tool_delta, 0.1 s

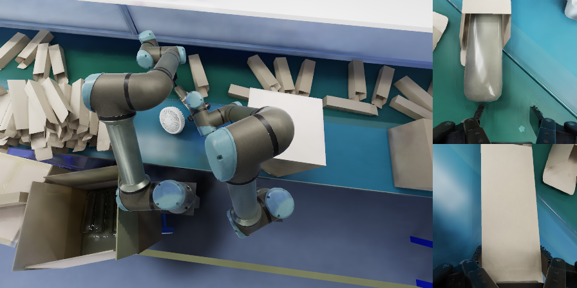R -88 946 523, 0 95 31, 79 -19 59, 69. L -281 949 721, 18 95 -25, -80 -1 -60, 60. Camera 972, 1 94 34, 100 -1 0

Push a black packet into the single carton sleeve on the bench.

R500500500500500500499 L520501506501502500499
